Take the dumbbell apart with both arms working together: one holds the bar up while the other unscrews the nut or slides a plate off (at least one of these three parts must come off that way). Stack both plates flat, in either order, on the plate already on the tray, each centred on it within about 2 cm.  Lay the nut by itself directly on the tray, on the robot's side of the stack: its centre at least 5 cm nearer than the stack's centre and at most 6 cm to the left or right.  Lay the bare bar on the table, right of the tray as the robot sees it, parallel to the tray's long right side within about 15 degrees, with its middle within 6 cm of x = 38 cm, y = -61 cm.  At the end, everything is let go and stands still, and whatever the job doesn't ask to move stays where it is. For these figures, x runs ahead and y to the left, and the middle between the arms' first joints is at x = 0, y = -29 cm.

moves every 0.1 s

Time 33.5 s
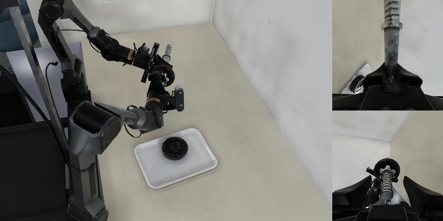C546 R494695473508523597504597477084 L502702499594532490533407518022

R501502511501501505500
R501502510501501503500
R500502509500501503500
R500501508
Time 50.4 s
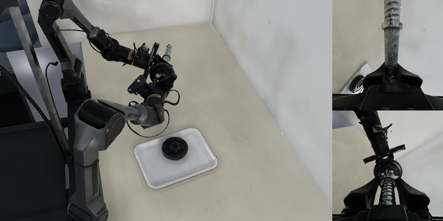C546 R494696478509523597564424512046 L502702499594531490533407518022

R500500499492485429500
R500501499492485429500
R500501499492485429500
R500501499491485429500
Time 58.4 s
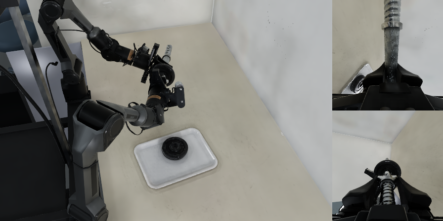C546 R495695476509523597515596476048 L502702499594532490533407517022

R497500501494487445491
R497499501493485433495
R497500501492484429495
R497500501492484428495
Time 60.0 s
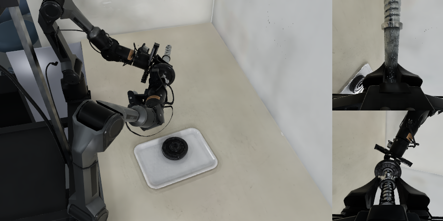C546 R493696476508523597480405524046 L502702499594532490533407519022

R500500500492485429500
R500500500492485430500
R500499500495489452500
R500499501497494474500
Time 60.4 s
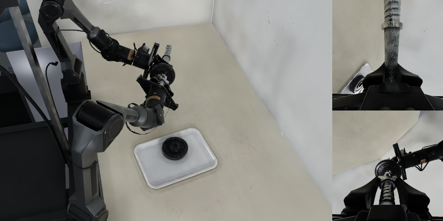C546 R494696476509523597423440521046 L502702499594531490533407518022

R499499501499498492500
R499498501500499497500
R499498501
R499498501
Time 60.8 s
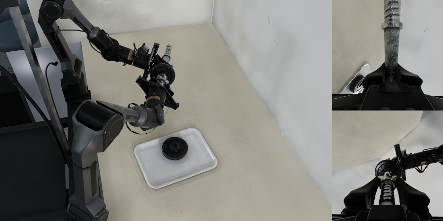C546 R494696476509523597420443521046 L502702499594531490533407518022

R499498501
hold
hold
hold
hold
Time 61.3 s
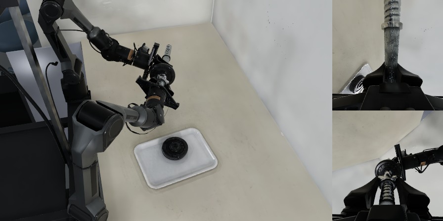C546 R494696476509523597420444521046 L502702499594531490533407518022

R500499501503504522539
R500499501506509545539
R500499501508513563525
R499500500508514570505
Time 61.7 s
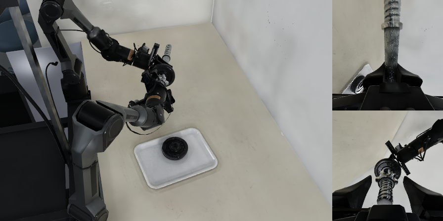C546 R494696476509523597447419524084 L502703499594532490533407517022

R499500500508514571500
R499501500509514571500
R499501500509514571500
R499500500509514571500
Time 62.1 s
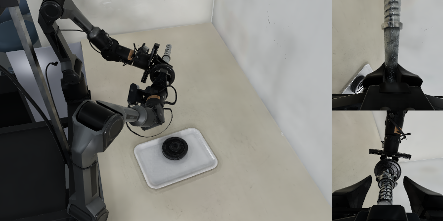C546 R493695476509524597533408520084 L502703499594532490533407517022

R499501500509514572500
R499501500509515572500
R499501500509515572500
R499501500510515572500
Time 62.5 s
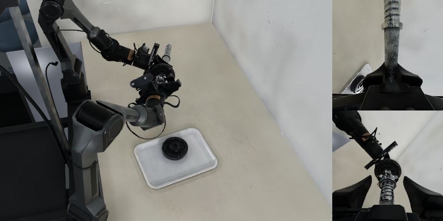C546 R494695476508524597591458503084 L502703499594532490533407517022

R499501500510515573500
R499501500510515573500
R499502499509515573500
R498502499509514572500
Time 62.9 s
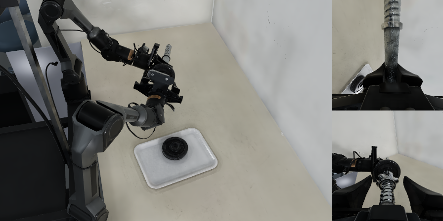C546 R494694476508523597592535483084 L502703499594532490533407517022

R498502500509514572493
R498502500509515572493
R498502499509515572479
R498502499509515572482
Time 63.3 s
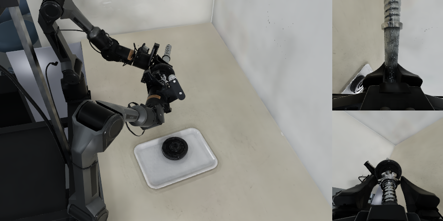C546 R495694476508523597535591476064 L502703499594532490533407517022

R498503499503505526472
R498504499497496480480
R498503499494489447491
R497501500493485434495
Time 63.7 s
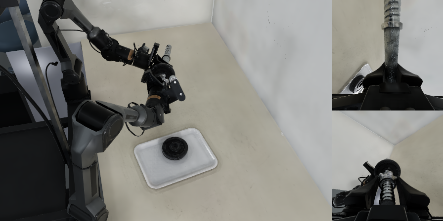C546 R495695476509523597541588475046 L502702499594532490533407518022

R497502499492485431495
R497502499492485431495
R497502499492484430505
R497502499492484431500
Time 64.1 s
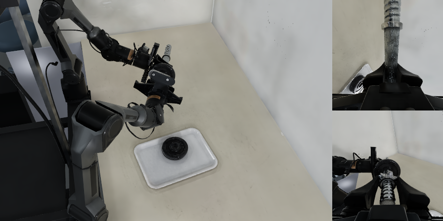C546 R494694476509523597597521486046 L502702499594532490533407518022

R497502499492484430500
R497502499492484430500
R497503499492484430500
R498503499492484430500
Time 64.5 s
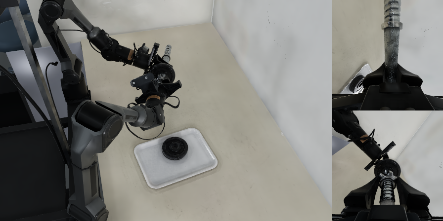C546 R494694475509524597583444506046 L502702499594532490533407519022

R498503499492484431500
R498502499492484431500
R498502500493484431500
R499502500493485430500
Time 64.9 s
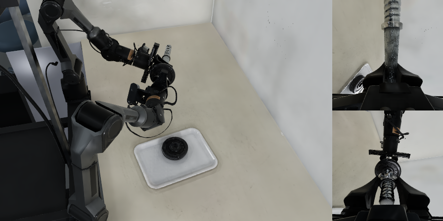C546 R493695475509524597516404522046 L502702499594532490533407519022

R499502500493485430500
R499501500492485431500
R499501500492485432500
R499501500493485432500
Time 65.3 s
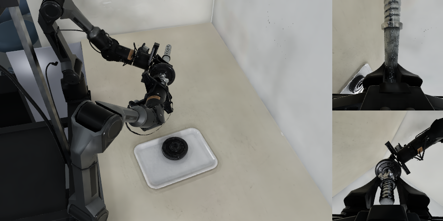C546 R494695475509523597440424524046 L502702499594531490533407519022

R499501500498494476539
R499501500503504521539
R499500500507511556525
R498501500509514568505
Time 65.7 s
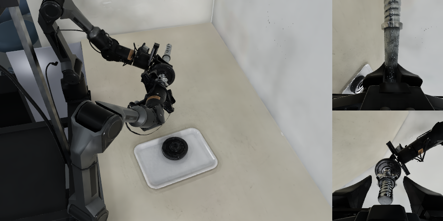C546 R494695475509524597453416525083 L502702499594532490533407517022

R498501500509514571500
R498501500509514572500
R499501500509515573500
R498501500509515573500
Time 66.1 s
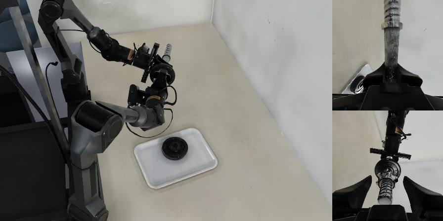C546 R494695475509524597530407520083 L502702499594532490533407517022

R498501500510514573500
R498501500510515573500
R498501500510515573500
R499503500509515574500
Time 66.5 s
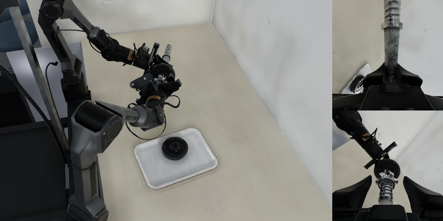C546 R494694475509524597585447505083 L502702499594532490533407518022

R499503499509515574500
R498503499509515573500
R498503499509515573500
R498503499509515573500
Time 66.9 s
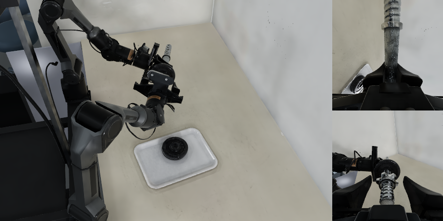C546 R495694475509523597593534484083 L502702499594532490533407518022

R497503500509514573500
R497503500509514572500
R497503499509514572485
R497503500509515572485
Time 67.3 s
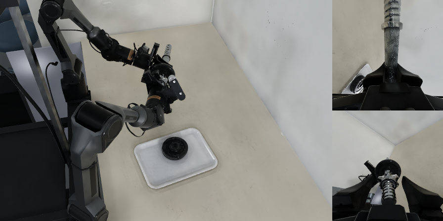C546 R495694475508523597536590476073 L502702499594532490533407518022

R497503500506510550493
R498503499503505527500
R498504499501502510500
R498504499500500504500
